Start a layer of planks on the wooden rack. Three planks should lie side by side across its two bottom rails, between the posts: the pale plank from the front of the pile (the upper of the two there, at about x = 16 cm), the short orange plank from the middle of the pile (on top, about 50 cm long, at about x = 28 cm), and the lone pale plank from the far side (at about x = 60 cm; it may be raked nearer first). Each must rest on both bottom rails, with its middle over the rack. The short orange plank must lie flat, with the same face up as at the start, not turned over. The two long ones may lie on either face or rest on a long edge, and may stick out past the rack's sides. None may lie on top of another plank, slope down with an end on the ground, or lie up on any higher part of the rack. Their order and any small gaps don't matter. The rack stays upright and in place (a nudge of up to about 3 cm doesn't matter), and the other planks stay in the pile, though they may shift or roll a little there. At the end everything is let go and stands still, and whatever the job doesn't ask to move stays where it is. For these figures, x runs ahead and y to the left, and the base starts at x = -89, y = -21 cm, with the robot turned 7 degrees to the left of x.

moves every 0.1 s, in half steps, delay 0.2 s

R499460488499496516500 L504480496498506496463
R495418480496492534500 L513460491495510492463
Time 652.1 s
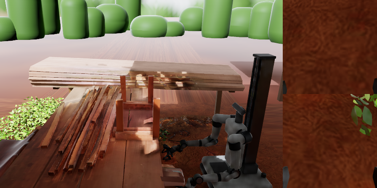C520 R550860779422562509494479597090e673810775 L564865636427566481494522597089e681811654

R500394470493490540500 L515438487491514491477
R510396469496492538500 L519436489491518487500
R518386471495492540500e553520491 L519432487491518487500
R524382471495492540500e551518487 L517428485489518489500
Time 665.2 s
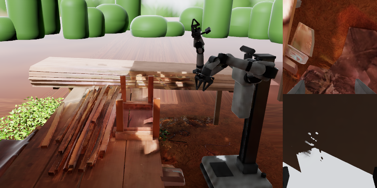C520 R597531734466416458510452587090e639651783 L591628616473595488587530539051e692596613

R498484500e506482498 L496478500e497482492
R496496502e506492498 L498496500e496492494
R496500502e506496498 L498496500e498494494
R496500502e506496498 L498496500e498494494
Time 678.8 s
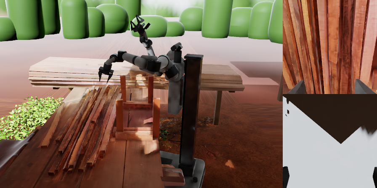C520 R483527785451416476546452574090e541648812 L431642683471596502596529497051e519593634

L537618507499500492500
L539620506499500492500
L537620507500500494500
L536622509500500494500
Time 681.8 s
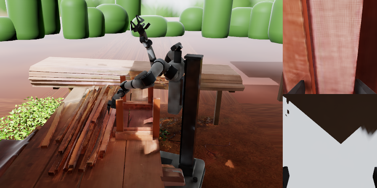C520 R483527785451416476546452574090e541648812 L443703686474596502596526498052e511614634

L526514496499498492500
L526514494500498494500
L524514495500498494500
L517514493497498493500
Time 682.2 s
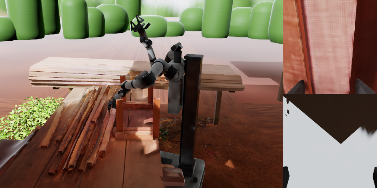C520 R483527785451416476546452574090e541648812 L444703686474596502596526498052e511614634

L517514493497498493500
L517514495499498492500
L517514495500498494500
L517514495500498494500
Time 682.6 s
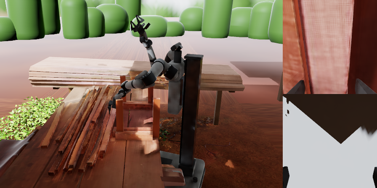C520 R483527785451416476546452574090e541648812 L444703686474596502596526498052e511614634

L517514495500500494500
L517514495500500494500
L517514495500498494500
L516512496500498494500
L516512498500500494500
L516512498500500494500
L516512498500500494500
L516512496500500494500
L516512496500500494500
L507496497500498494500
L499478496500498494500
L499466498
L490456497
L488476496
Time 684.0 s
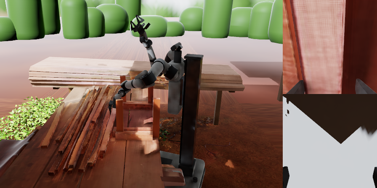C520 R483527785451416476546452574090e541648812 L446703686478598502598522499052e511613634

L485498500
L487508499
L487508499
L485498500498502505500
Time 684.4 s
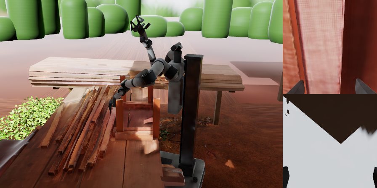C520 R483527785451416476546452574090e541648812 L447703686480598502598520499052e512612634

L486494497
L488494498
L488492498
L490492497
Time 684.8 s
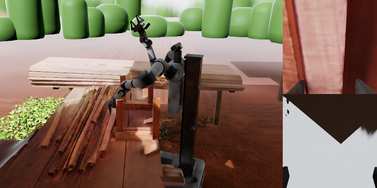C520 R483527785451416476546452574090e541648812 L446703686479598501598521499052e511614634

L490490497
L491492499
L491492499
L496494500
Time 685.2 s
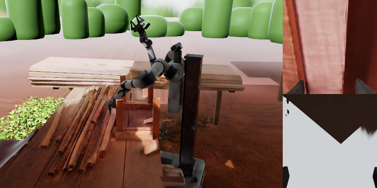C520 R483527785451416476546452574090e541648812 L445703686478598501598522499052e511614634

L498496501
L498496501
L498496501
L498496501
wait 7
L500502500
L500508500
L500512500
L502514499
L502516499
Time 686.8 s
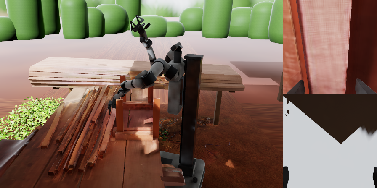C520 R483527785451416476546452574090e541648812 L445703685478597501597522498052e511614634

L506518498
L510516498
L514516499
L516516498
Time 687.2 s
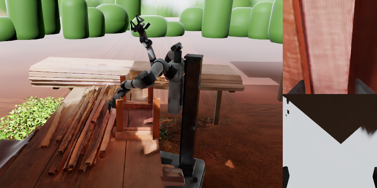C520 R483527785451416476546452575090e541648812 L444703685476597501597524498051e511614634

L520516496
L523516497
L525516497
L520516496500498494500
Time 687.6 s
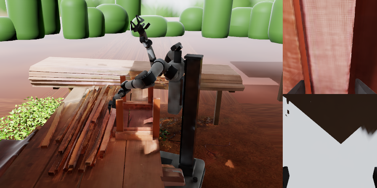C520 R483527785451416476546452575090e541648812 L444703685474597501597526498051e511614634

L516516498500498494500
L516516498500500494500
L516514498500500494500
L517514500502500493500
L519514499502498493500
L519514499500498494500
L517514500500500494500
L517514500
L517514500
L516514498
L516514498
L516512498
L516512498
L516514498
L516512498
L516512498
L516514498
L516508498
L516502498
L516500498
L514500497
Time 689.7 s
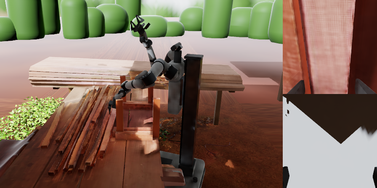C520 R483527785451416476546452574090e541648812 L444703685474597501597526498052e511614634

L503494501
L503496501
L501498502
L498500501
L500502500
L501504502
L501506502
L503506501
L504504500
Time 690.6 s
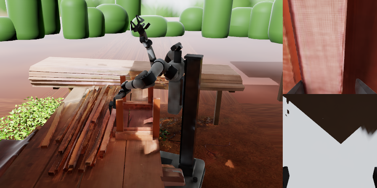C520 R483527785451416476546452574090e541648812 L446705685477597501597523498052e511614634

L509504501
L506504500
L504502499e498490505
Le498490505
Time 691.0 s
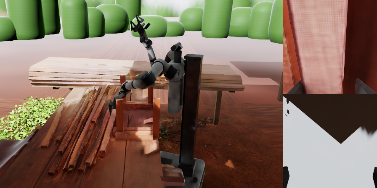C520 R483527785451416476546452574090e541648812 L446705685476597501597524498052e511614634

hold
L496496506
L498496505
L497494503
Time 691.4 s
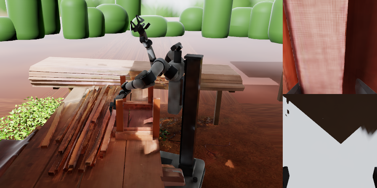C520 R483527785451416476546452574090e541648812 L447706685477597500597523498052e511613635

L498496501
hold
hold
hold
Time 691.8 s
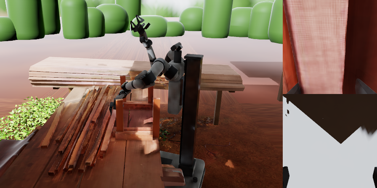C520 R483527785451416476546452574090e541648812 L447706685477597501597523498052e511614635

L498498501500500489494
L500496500499500477494
L494498500499500470500
L489500500499500470500
L488500503500500483500
L484496504
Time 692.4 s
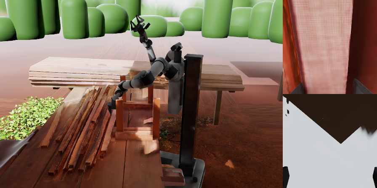C520 R483527785451416476546452574090e541648812 L447706685495600500600505499047e509615636

L486492503501500502460
L488490503499500503460
L491492499499500503465
L491492499499500503465
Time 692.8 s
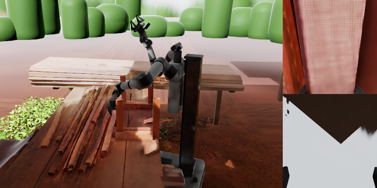C520 R483527785451416476546452574090e541648812 L446707685500600501600500499036e507617638

L491492499499500503465
L491492499
L492492501
L494492500
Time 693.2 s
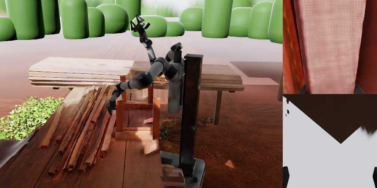C520 R483527785451416476546452574090e541648812 L446707685501600500600499499036e507617638

L494494500
L493494498
L495494498
L497494499
L497496499
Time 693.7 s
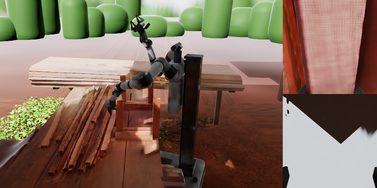C520 R483527785451416476546452574090e541648812 L446707686500600500600500498036e507617638

L497496499
L498496501
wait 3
L496472500
L494446500
L480412497501498504490
L470394499501494508490
L467384498501492508490
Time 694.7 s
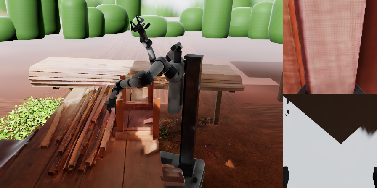C520 R483527785451416476546452574090e541648812 L444700685500600500600500499036e507614638

L471382497501492508490
L486380497499496509490
L498378494500500511490
L502386495500502511490
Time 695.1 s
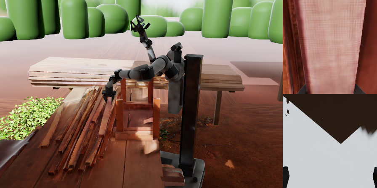C520 R483527785451416476546452574090e541648812 L438678685493600500600507504036e510604637

L503394492500500511490
L504422494501500508490
L505442496
L505472496
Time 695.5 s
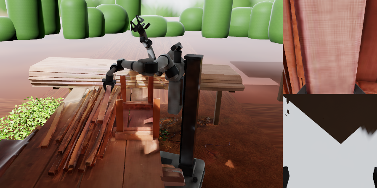C520 R483527785451416476546452574090e541648812 L437654684485599500599515503036e516595636

L504490499
hold
hold
hold
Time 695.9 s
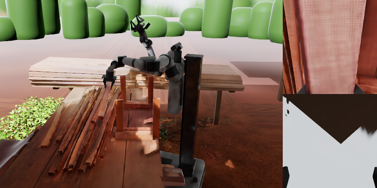C520 R483527785451416476546452574090e541648812 L438650683485599500599515504036e518593635

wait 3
L504458499500500504490
L507416495499500509490
L527390493499500513490
L546390492500500515490
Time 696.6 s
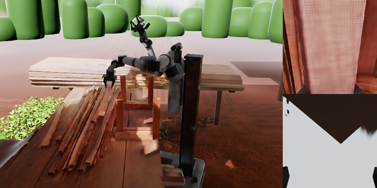C520 R483527785451416476546452574090e541648812 L440645683485599500599515504036e522590635

L585432496500498506490
L603462498
L613488496
L612496494
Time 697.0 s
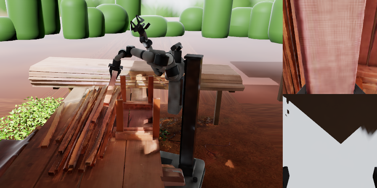C520 R483527785451416476546452574090e541648812 L452630683478598501598522502036e533583633

L607510492
L603524494
L575552498500498500490
L545564506498502501490
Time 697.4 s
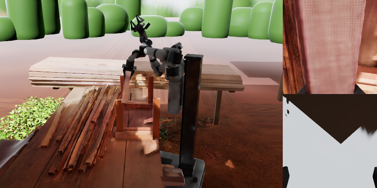C520 R483527785451416476546452574090e541648812 L479635683483599501598517504036e553581631

L519594505498502494490
L503604501499500492490
L491612499499500492490
L497622497499500486490
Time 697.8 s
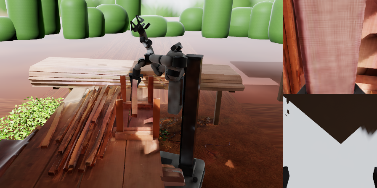C520 R483527785451416476546452574090e541648812 L484651683483599500599517503036e556586630

L492624501500500483490
L486622501500500485490
L485622500500502483490
L487624501499502481490
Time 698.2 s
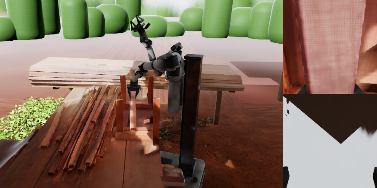C520 R483527785451416476546452574090e541648812 L481674683491600501600509505036e542587632

L494600502499502487490e420520527
L501576504e445516524
L502546506
L497534508
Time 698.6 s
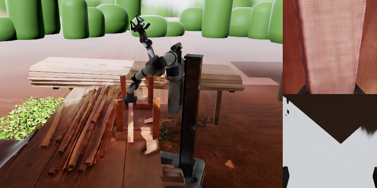C520 R483527785451416476546452574090e541648812 L479695682500600500600500505036e527591636

L508532503
L506526498
L504514500
L505508502
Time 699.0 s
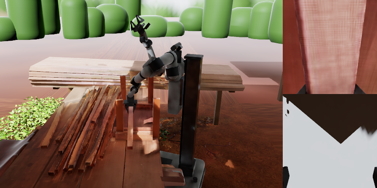C520 R483527785451416476546452574090e541648812 L479699683499600500600501504036e523592637

L504506500
L504504500
L504504500
L503504501
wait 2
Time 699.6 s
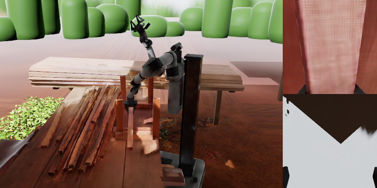C520 R483527785451416476546452574090e541648812 L479701683499600501600501503036e522593637

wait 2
L501500497500500500514
L502498499500500500510
L501498497500500500509
hold
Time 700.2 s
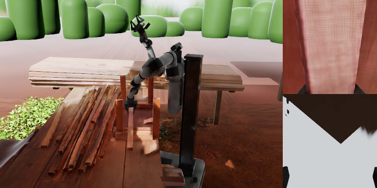C520 R483527785451416476546452574090e541648812 L479701683499600501600501503044e522593637

hold
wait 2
L500464500
L499428498
L476406499
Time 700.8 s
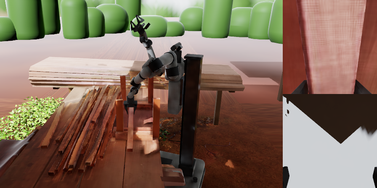C520 R483527785451416476546452574090e541648812 L479700683499600501600501503045e523592637

L455404496
L436416495
L434434492
L448456495
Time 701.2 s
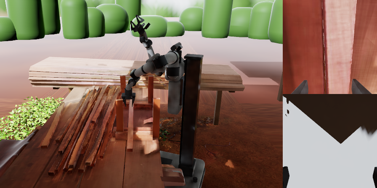C520 R483527785451416476546452574090e541648812 L472681683499600502600501503045e529587636

L463466504
L480482504
L492492501
hold
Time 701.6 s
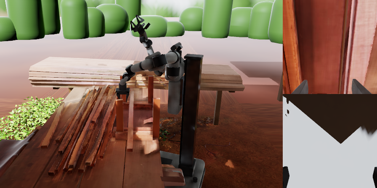C520 R483527785451416476546452574090e541648812 L464674682499600501600501504045e528586638

hold
L461496520499502503500
L425494539499506503500
L400498557500510504500
L404510562499510503500
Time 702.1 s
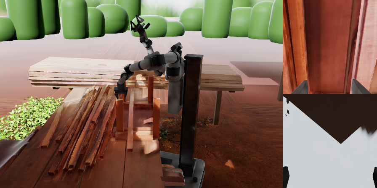C520 R483527785451416476546452574090e541648812 L455672685496600501600504503045e523587641

L401518565500508500500
L403524569501508497500
L408536571500506494500
L414546575499504492500
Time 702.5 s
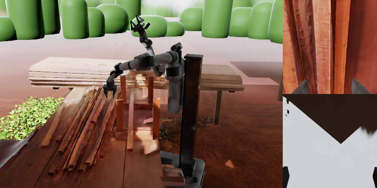C520 R483527785451416476546452574090e541648812 L433673697493600501600507498045e506592653

L430562569499502492500e432572579
L445572561501502491500e445574573
L477578535501502491500
L498570516
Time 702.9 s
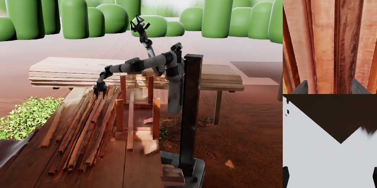C520 R483527785451416476546452574090e541648812 L416682709496600500600504497045e493603666

L503536507
L497510503
hold
hold
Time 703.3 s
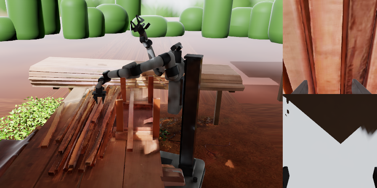C520 R483527785451416476546452574090e541648812 L416691711500600500600500496045e490609671

hold
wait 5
L501516502
L501534502500502500500
L504542500
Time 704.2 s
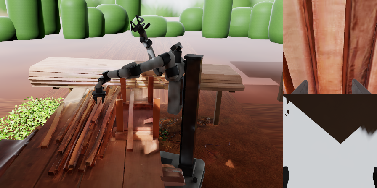C520 R483527785451416476546452574090e541648812 L415691711498600501600502496045e490610672

L506538498
L502524499
L503516501
L503510501
